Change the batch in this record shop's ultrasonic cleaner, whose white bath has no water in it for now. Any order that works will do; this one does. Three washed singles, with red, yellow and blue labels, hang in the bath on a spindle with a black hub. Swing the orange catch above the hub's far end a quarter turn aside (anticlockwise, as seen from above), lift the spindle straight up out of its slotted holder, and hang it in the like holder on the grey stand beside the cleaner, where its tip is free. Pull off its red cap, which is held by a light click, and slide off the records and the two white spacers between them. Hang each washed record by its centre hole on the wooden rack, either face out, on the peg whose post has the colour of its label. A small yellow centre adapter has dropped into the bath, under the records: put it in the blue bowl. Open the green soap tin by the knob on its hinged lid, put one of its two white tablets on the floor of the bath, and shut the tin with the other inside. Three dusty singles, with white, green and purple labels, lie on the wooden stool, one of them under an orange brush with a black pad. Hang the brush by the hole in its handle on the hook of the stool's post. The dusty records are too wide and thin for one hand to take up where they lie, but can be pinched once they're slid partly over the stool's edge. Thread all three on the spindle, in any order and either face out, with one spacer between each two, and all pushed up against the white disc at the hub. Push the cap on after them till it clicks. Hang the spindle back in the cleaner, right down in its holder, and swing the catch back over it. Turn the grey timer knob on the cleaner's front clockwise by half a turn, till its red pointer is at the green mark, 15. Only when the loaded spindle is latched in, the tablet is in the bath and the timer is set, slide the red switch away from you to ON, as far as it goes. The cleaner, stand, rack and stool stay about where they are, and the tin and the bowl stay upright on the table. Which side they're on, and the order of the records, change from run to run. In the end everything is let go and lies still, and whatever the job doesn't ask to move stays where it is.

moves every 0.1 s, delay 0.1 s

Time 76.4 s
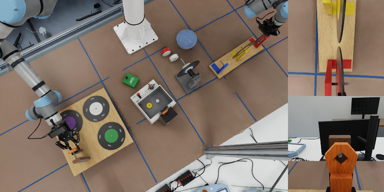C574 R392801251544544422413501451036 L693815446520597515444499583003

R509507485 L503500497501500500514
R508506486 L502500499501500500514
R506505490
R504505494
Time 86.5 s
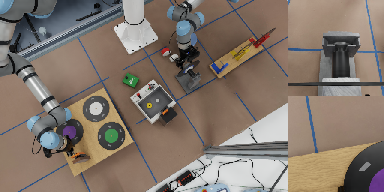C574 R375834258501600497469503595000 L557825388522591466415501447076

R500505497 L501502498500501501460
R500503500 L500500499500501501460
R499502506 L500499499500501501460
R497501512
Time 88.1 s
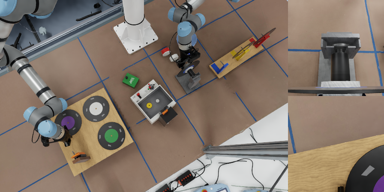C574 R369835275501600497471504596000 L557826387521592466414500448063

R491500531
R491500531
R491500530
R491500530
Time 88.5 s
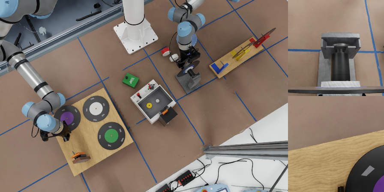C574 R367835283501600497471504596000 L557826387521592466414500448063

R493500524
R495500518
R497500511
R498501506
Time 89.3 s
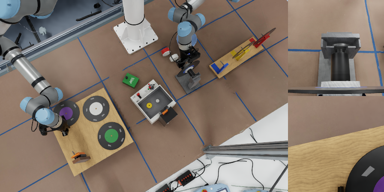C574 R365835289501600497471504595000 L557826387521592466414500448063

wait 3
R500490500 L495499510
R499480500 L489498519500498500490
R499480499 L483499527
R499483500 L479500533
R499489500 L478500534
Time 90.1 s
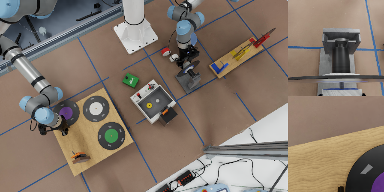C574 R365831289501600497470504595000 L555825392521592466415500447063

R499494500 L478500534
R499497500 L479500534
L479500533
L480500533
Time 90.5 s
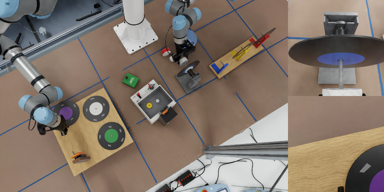C574 R365830289501600497470504595000 L550826400521592466415500447063

L480500533
L478501538
L476502543
L469507561498503505490
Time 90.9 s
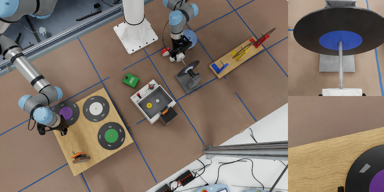C574 R365830289501600497471504595000 L545826408521592466415500447063

L462511578496506509490
L456515594495508512490
L451517604494509514490
L454526601494508513490
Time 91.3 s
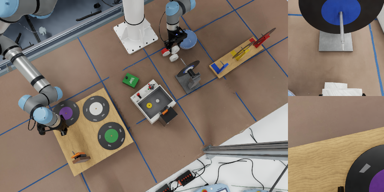C574 R365830289501600497471504595000 L536830427513592463413493452063

L457534594495507512490
L470555566497505508490
L482573540498503505490
L493569518499502503490
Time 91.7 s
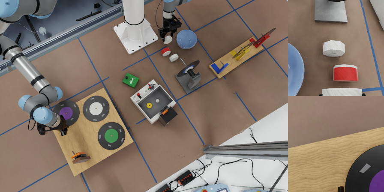C574 R365830289501600497471504595000 L526840447503591459411483457063

L500559503
L502539499
L502523497
L501511498
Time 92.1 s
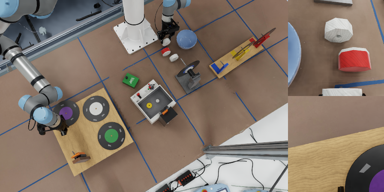C574 R365830289501600497471503595000 L526853448501591458411482458063

L500505499
L499502499500500500514
L499501499500500499512
L499500500500500499512
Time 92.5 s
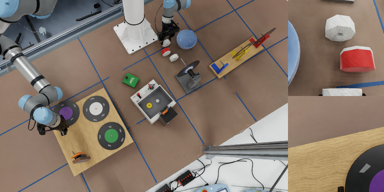C574 R365830289501600497471503595000 L526854448501591458411482458063

L499499500500500499512
L500499500500500500510
hold
hold
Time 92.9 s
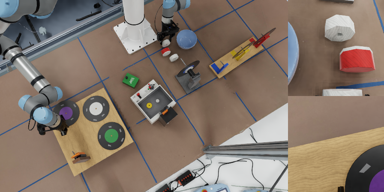C574 R365830289501600497471504595000 L526855447502591458411482458075

hold
L501478497
L503457494
L512439479503511497500
L520427464506523494500
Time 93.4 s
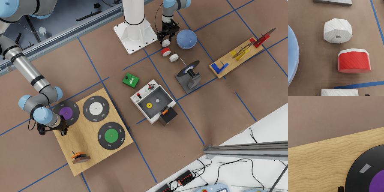C574 R365830289501600497471503596000 L526848446501591458411482458075

L529431446509536491488
L536438433511546489488
L537444429511549489480
L538447428511550489480
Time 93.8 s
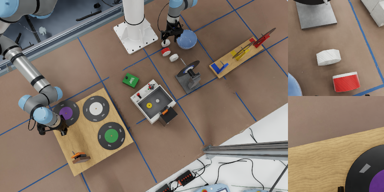C574 R365830289501600497471503596000 L533833433497594466401492486065

L537448430511549490483
L536448431511548490484
L536449432512547490484
L536449432512547490485
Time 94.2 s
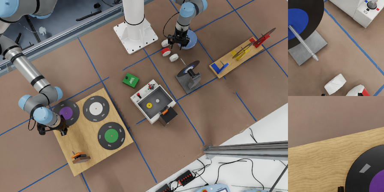C574 R365830289501600497471503596000 L542820416494597477404500527049

L537448432512547490484
L537448432511547490485
L536448433511545490484
L536449434511543491484
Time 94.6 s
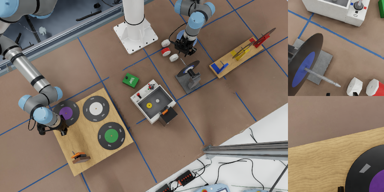C574 R365830289501600497471503595000 L551809400496599489422503562033

L530457444509535492486
L525464454507528494487
L517475469505519496491
L511485480503512498492
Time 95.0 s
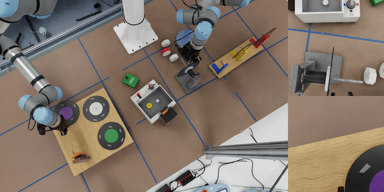C574 R365830289501600497471503595000 L557799387500600497443503582020

L507492489502506499500
L504496494501503499500
L502498497
L502499498
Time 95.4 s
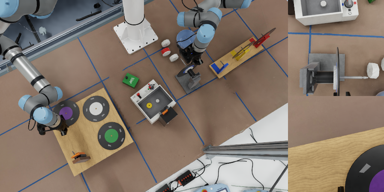C574 R365830289501600497471504595000 L559797385501600499447502585017

L501499499
L501500499
hold
hold
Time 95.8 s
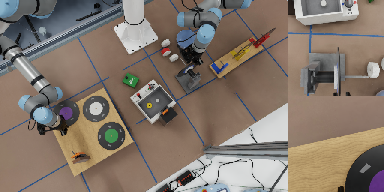C574 R365830289501600497471504595000 L559797385502600499447502585017

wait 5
L500515500
L500530500500501500500
L500538500
L501542500
L501533500
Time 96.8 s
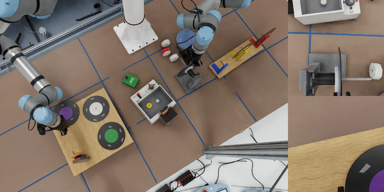C574 R365830289501600497471504595000 L559803384501600498448502585017

L501523500
L500514500
L500508501
L500504501500500500483
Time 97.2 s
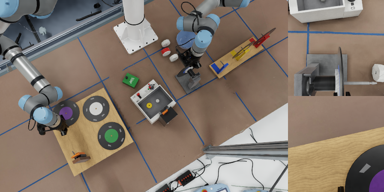C574 R365830289501600497471504595000 L559808384501600498448502585017

L500502501500501500483
L500500500500500500483
hold
hold
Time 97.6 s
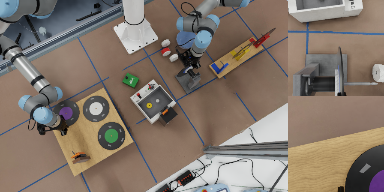C574 R365830289501600497471504595000 L559809384501600498448502585004

hold
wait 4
L495499508
L490500517500499500496
L485500526
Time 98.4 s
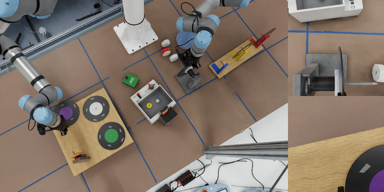C574 R365830289501600497471504595000 L559808385501600498448502585004

L481502532
L480502534
L480502534
L480502533
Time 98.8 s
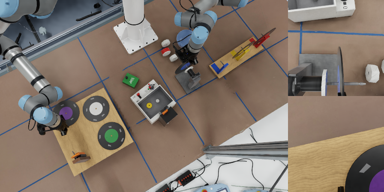C574 R365830289501600497471504595000 L554808392502600498447502585004

L481502532
L481502532
L481502532
L482501533
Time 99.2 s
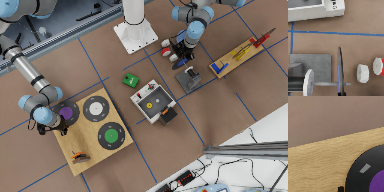C574 R365830289501600497471504595000 L549809400502600499447502585004

L483500534
L495492537
L506485540
L537475544501499500496
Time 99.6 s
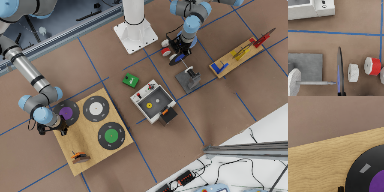C574 R365830289501600497471504595000 L547808408502600499447502585004

L565467548
L589476544501498501496
L605487539
L612499520
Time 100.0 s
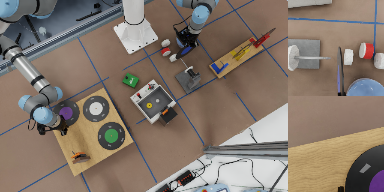C574 R365830289501600497471504595000 L563802418502600500446501584004

L614507501500498501496
L613512484
L611516472501498501496
L603522465
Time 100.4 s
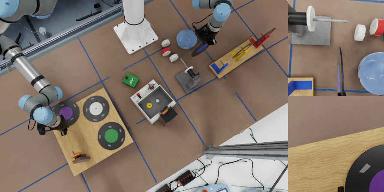C574 R365830289501600497471504595000 L590803418501600500445501583004

L595527461
L571530464
L550532467
L528525476
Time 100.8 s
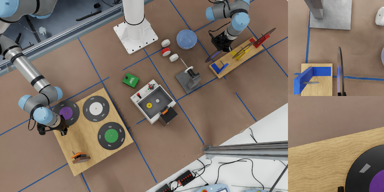C574 R365830289501600497471504595000 L610810409500600501444500583004

L513519484
L505511491
L502506495
L500504498
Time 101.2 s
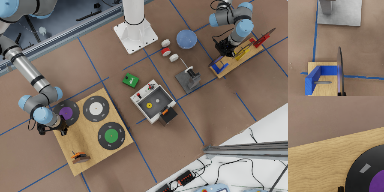C574 R365830289501600497471504595000 L614814405500600500444500583004

L500502499
hold
hold
hold
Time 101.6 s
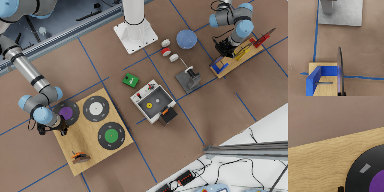C574 R365830289501600497471504595000 L614815405500600500444500583004

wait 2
L503500495
L507500490
L508500488
L508499488
L507499490
L506499491
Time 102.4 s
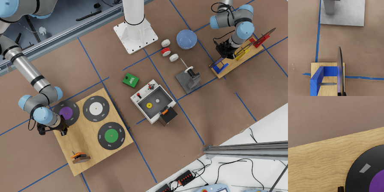C574 R365830289501600497471504595000 L615815402500600501444500583004

L505499493
L504499495
L503499496
L502499498
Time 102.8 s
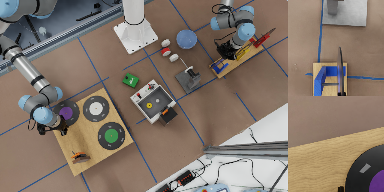C574 R365830289501600497471504595000 L616815401500600501444500583004

L502499498
L501499499
L501499499
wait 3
L496499507
L491499515
L491499515
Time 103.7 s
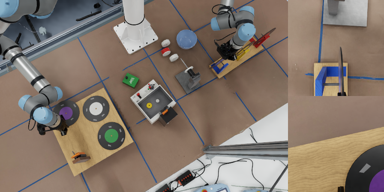C574 R365830289501600497471504595000 L616815401500600500444500583004

L492499513
L495499509
L498499505
L499499503
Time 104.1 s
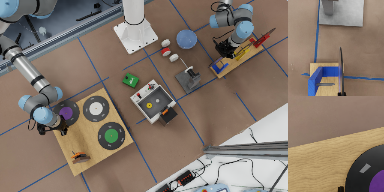C574 R365830289501600497471504595000 L614815404500600500444500583004

hold
hold
L501500498
L501500498
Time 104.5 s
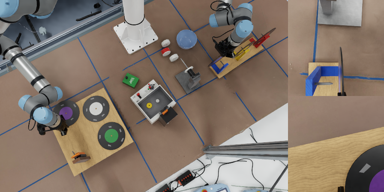C574 R365830289501600497471504595000 L614815405500600500444500583004

L501500498
L501500498
hold
hold
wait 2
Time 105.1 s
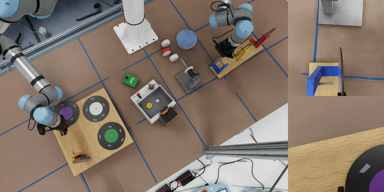C574 R365830289501600497471504595000 L614814404500600500444500583004

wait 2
L502499498
L504498495499499500496
L504498495
L503498496
L504499494
L505499492
L506500491
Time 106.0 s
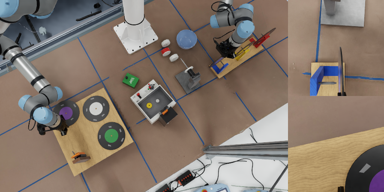C574 R365830289501600497471504595000 L615814403500600500443500582004

L506500491
L505500493
L503500495
L502500497
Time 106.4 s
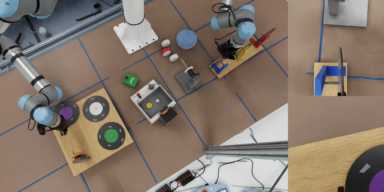C574 R365830289501600497471504595000 L617814401500600500443500582004

L501500498
hold
hold
hold
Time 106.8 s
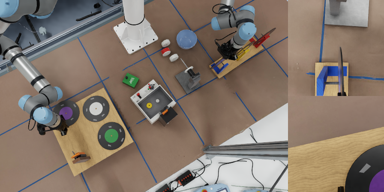C574 R365830289501600497471504595000 L617814400500600500443500582004

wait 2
L507500491
L513500481
L514500480
L512500482
L508500489500501500514
L504500494500501500514
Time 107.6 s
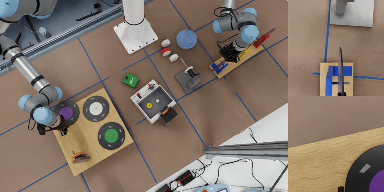C574 R365830289501600497471504595000 L620814396500600500443500582004

L502500497500501500514
L501500498500500500514
hold
hold
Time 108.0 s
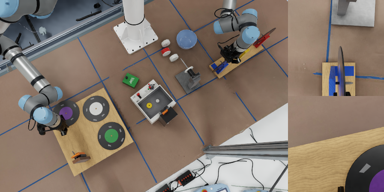C574 R365830289501600497471504595000 L621814395500600500444500583017

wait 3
L495479499
L490457497
L467446488499493500500
L446443479499485500500
L419461468498477500500
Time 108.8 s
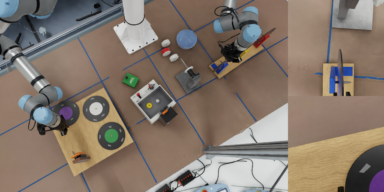C574 R365830289501600497471504595000 L616805393500600499441501581017

L399481460498471500500
L390492457498469500500
L387497456498469500500
L388498457498469500500
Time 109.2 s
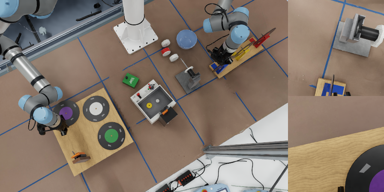C574 R365830289501600497471504595000 L593799383501600498424502565017

L389498457498470500500
L390497457498470501500
L391497457498470501500
L392498456498470501500
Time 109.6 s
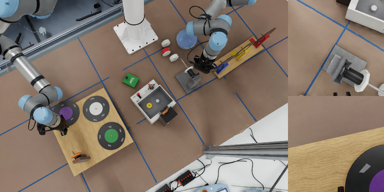C574 R365830289501600497471504595000 L567799372501600496410503543017

L393499455498470500500
L395504451498470500500
L396507448498470500500
L399514443498470500500
